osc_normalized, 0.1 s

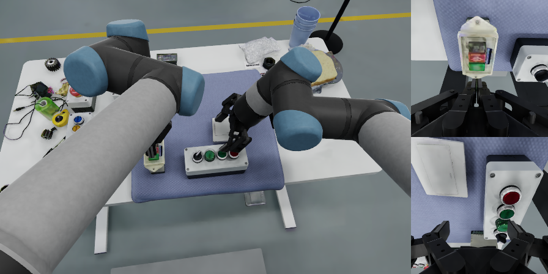R 480 -79 147, 0 50 -87, -100 1 0, 85. L 448 108 162, -50 0 -87, -1 -100 0, 1. Camera 147 13 769, 47 -7 -88, -12 -99 1

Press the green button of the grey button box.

[0.000, -0.005, 0.001, 0.000, 0.000, 0.000, -0.99, 0.000, 0.000, 0.000, 0.000, 0.000, 0.000, 0.99]
